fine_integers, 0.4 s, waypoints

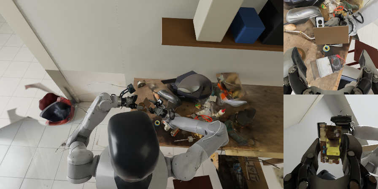R 426 -91 279, 42 82 38, -50 56 -66, 41. L 411 -38 305, 17 -91 -39, -86 -33 38, 108. Camera -96 -34 1243, 52 -1 -85, 0 -100 1
42598,-9083,27879,-9629,6835,2645,4067,41109,-3830,30465,18405,-9522,8542,10817

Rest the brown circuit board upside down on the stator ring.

42591,-9063,27906,-9635,6826,2640,0,41963,-8058,28813,18458,-9266,8480,10714
